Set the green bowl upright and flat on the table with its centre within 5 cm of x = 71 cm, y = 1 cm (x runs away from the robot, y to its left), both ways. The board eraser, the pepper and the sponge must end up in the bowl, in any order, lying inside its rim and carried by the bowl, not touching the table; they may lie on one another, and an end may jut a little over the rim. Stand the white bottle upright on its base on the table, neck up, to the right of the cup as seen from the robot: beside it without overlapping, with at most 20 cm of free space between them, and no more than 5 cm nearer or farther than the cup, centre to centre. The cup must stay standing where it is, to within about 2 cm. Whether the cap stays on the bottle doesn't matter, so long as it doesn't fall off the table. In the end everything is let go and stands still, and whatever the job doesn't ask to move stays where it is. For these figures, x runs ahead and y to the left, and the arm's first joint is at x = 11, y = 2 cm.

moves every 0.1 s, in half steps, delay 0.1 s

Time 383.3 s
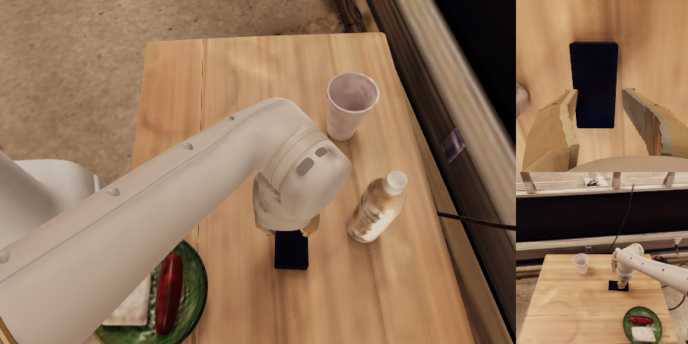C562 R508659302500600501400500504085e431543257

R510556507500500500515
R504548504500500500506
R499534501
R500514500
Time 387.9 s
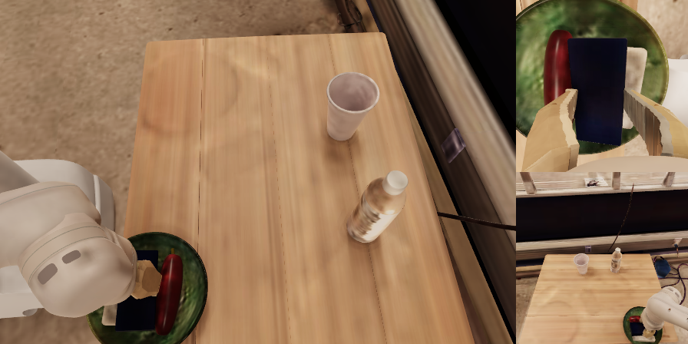C562 R444659276490599500401490494076e384525239

R499484499
R497468497500502500500
R489444482500518497500
R480432468500532494500
R467444450498546493500
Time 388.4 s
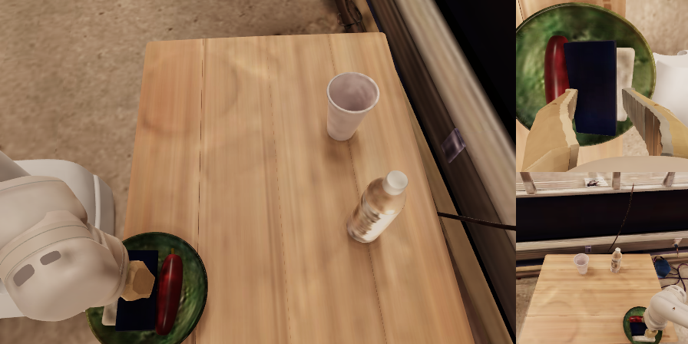C562 R443652274490599501401490502076e379521240

R458464442498556493500
R449484440498558493500
R449494440497556492500
R452512442497552494500
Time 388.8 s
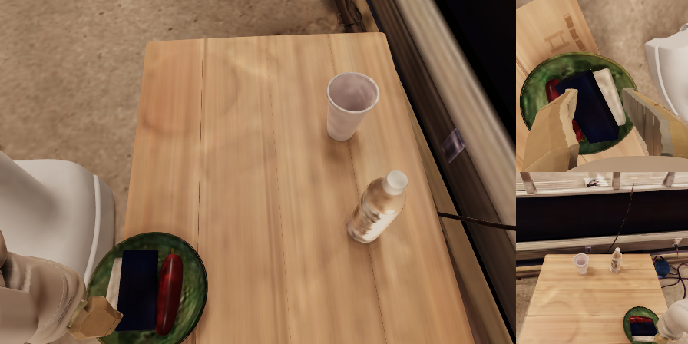C562 R436645264496600502409495540076e363514243

R457522447498546496500
R467538462498534496500
R475550474500524497500
R484546491500512500500
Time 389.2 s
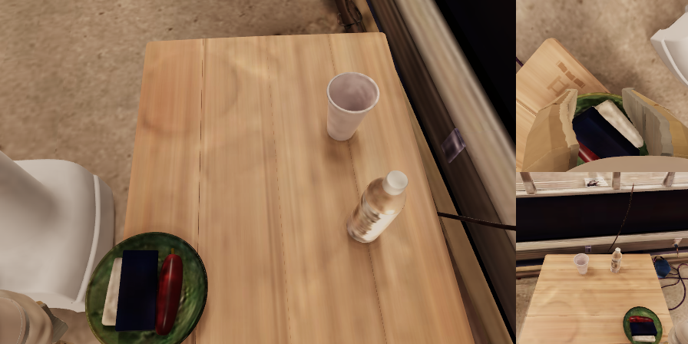C562 R429651254500600501424500565076e355514243

R490536496
R497518500
R499508501
hold
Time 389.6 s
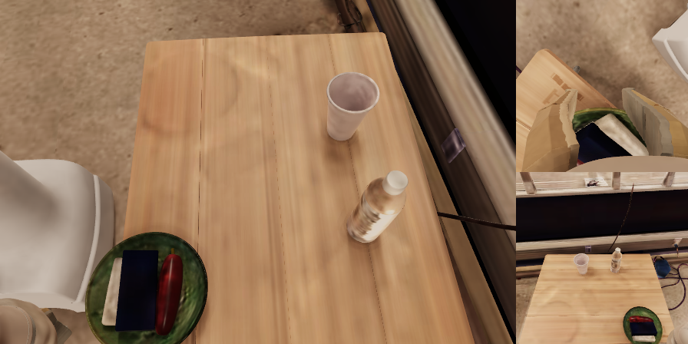C562 R428656252500600501427500568076e357517240

hold
R500516503
R500532503
R499542504
R499542504
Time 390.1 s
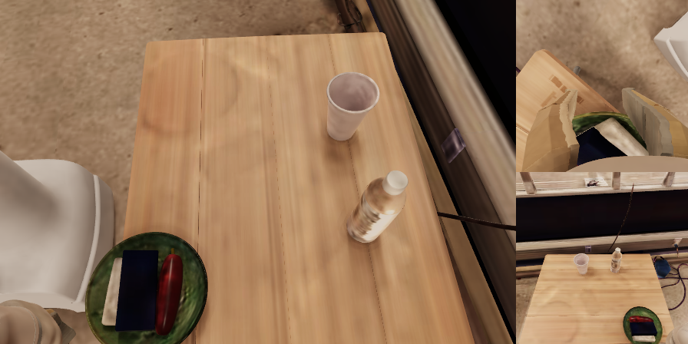C562 R428660252501600501427500568076e359519239

R500536508
R503530511
R511520515
R515514519
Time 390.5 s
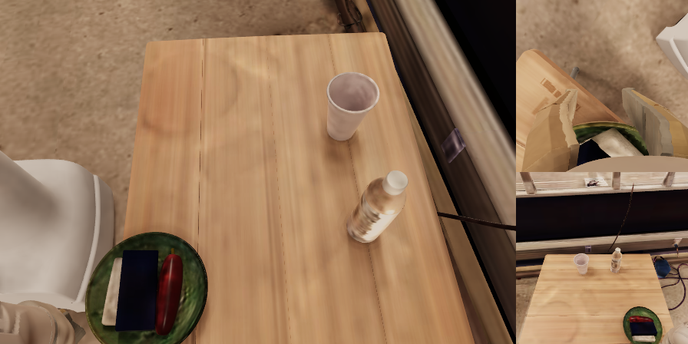C562 R429666254500600501427500568076e364523236

R518508522
R519504526
R524500530
R528500531
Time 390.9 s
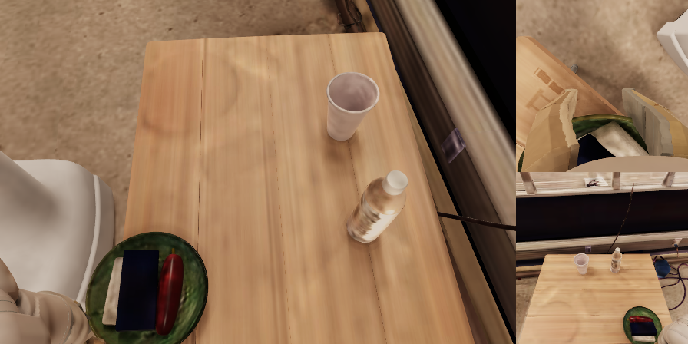C562 R432668257500600500427499569076e369524235

R539500544
R547498552
R558498564
R562498568
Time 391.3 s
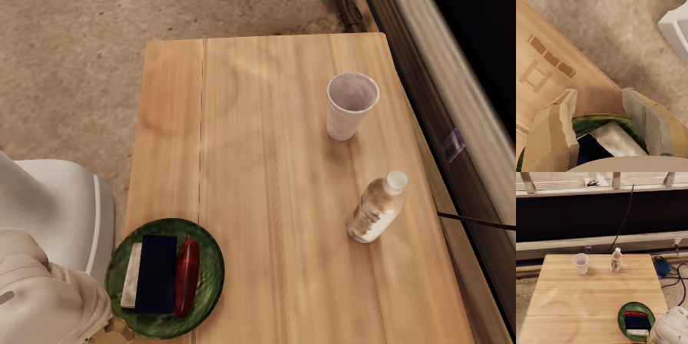C562 R439668265500600500428499569076e377526236

R564500572
R564500572
R564500572
R564500575
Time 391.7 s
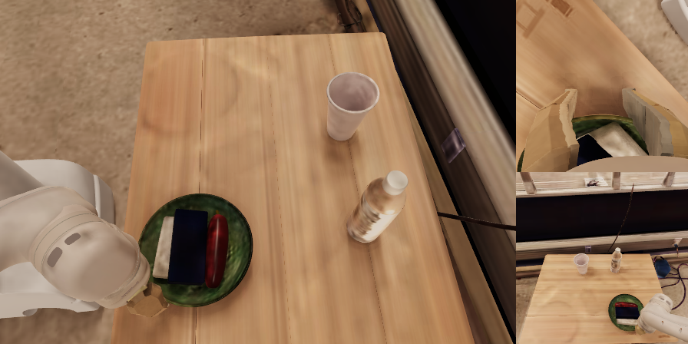C562 R451668277500600500428500569077e391530238

R562500574
R562500574
R562498574
R562500574
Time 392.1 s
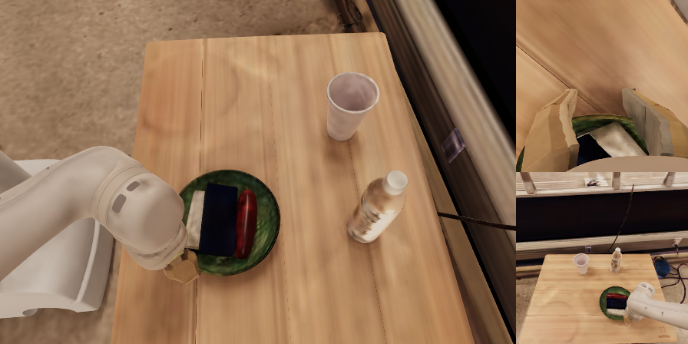C562 R463668290500600500427500569077e405534242

R561500573
R559500571
R553500563
R549500559
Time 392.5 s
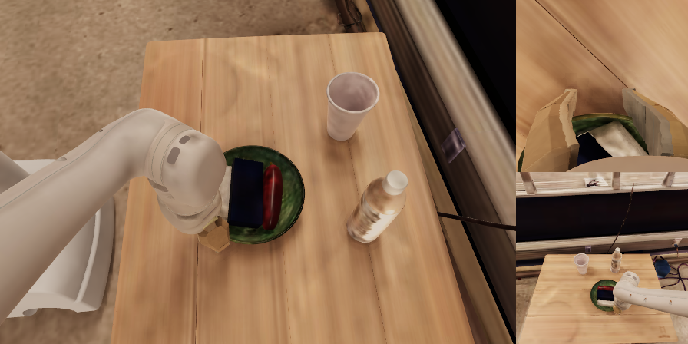C562 R475668303500600501427500568077e418538249

R540502548
R534502542
R524502530
R519502523
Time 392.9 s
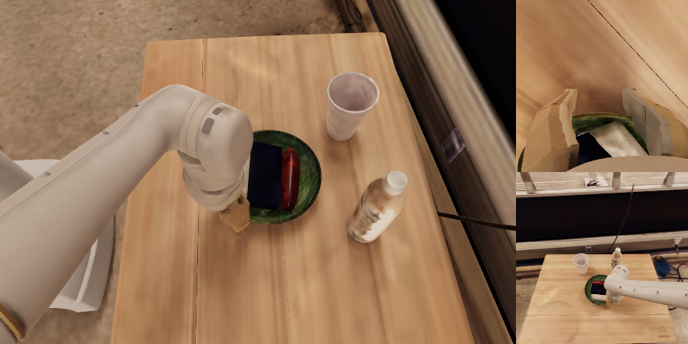C562 R482668311500600501427500568077e426541254

R507500510
R500500503
R494498495
R490494491
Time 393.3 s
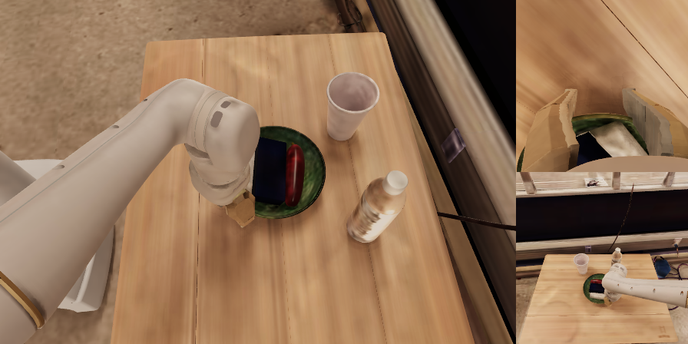C562 R484668313500600501427499568077e428541255

R491494492
R497494500
R499496504
R497498503
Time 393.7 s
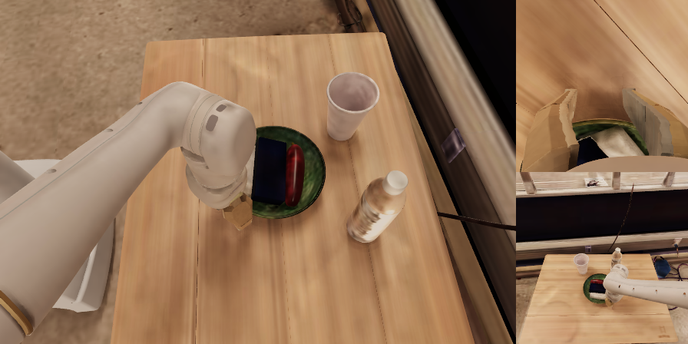C562 R483667312500600501427500568077e426540254

R499498501
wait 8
R499484499
R497468497
R493438490
R488416486
R482398470
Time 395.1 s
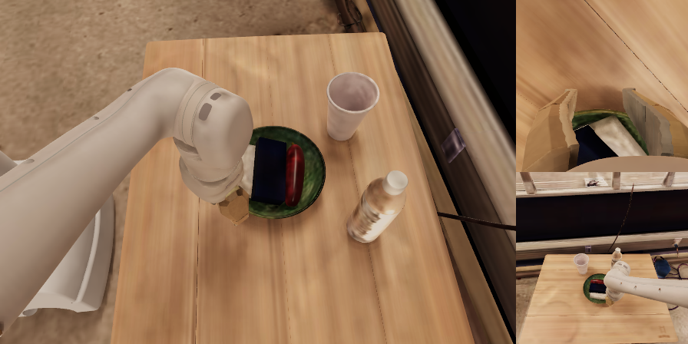C562 R481659311499600501427499568077e421536254

R473392456
R464408442
R461428436
R462450441
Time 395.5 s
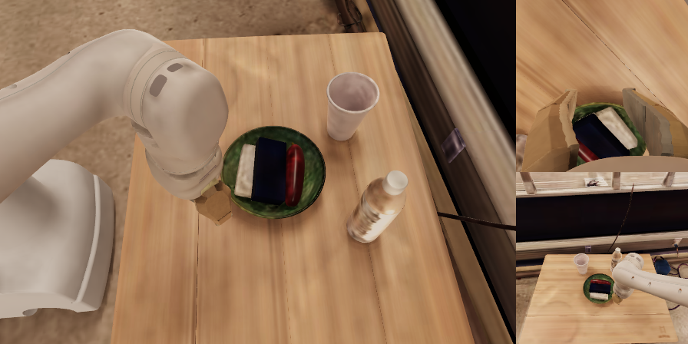C562 R475640303500600502426499568077e406524251

R468460449
R476474464
R482482472
R491492486
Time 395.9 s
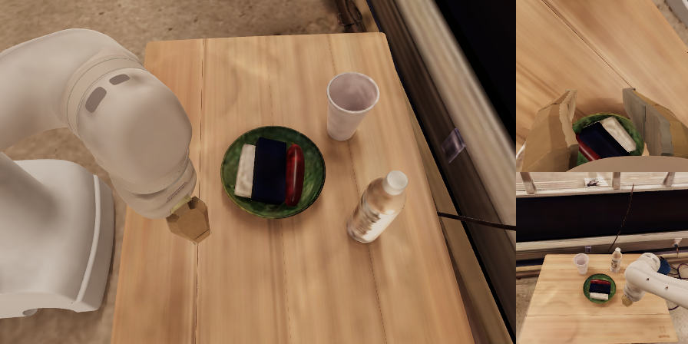C562 R469633295500600501427499568077e394519248

R497498494
hold
hold
hold
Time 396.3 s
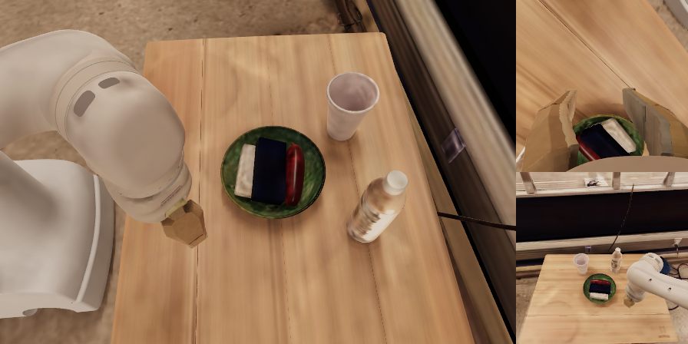C562 R469632293500600501427499568077e392518248

hold
hold
hold
hold
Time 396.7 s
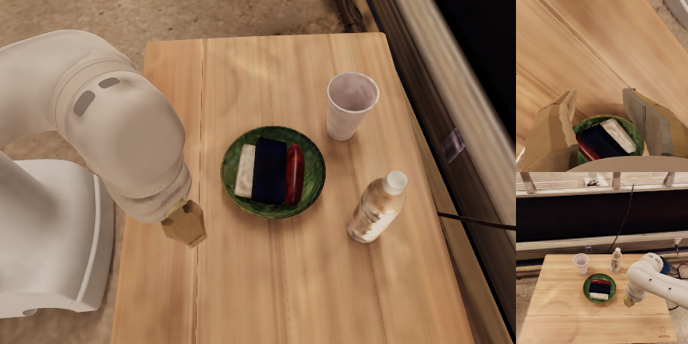C562 R469632293500600501427499568077e392518248

hold
hold
hold
hold
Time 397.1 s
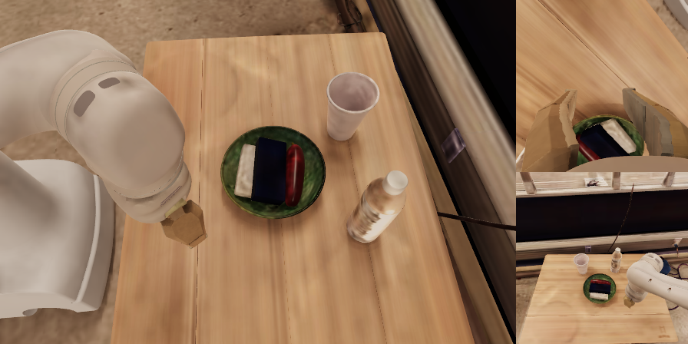C562 R469632293500600501427499568077e392518248

hold
hold
hold
hold
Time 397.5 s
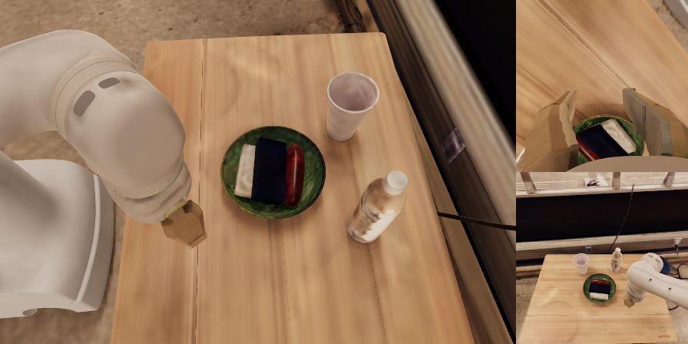C562 R469632293500600501427499568077e392518248

done
